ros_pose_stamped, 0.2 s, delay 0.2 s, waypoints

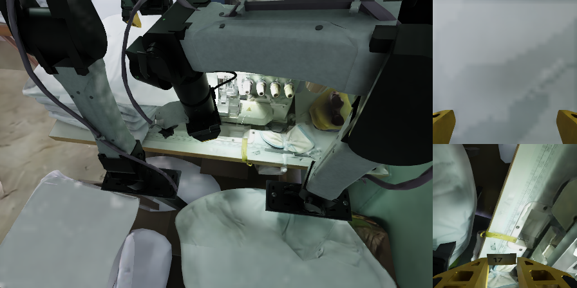R 111 46 166, 2 -8 -100, 94 34 0, 21. L 432 249 196, 27 5 -96, 13 -99 -2, 79. Camera -110 -21 581, 40 9 -91, 12 -99 -4
right_pose: {position: {x: 0.1110, y: 0.0456, z: 0.1663}, orientation: {x: 0.574, y: 0.818, z: -0.024, w: 0.031}}
right_gripper: {position: 0.0211}
left_pose: {position: {x: 0.4315, y: 0.2487, z: 0.1965}, orientation: {x: -0.988, y: -0.064, z: -0.138, w: 0.017}}
left_gripper: {position: 0.0789}

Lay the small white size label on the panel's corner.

right_pose: {position: {x: 0.1202, y: 0.0638, z: 0.1583}, orientation: {x: 0.549, y: 0.833, z: -0.041, w: 0.052}}
right_gripper: {position: 0.0202}
left_pose: {position: {x: 0.4203, y: 0.2789, z: 0.2185}, orientation: {x: -0.990, y: -0.030, z: -0.139, w: -0.001}}
left_gripper: {position: 0.0844}
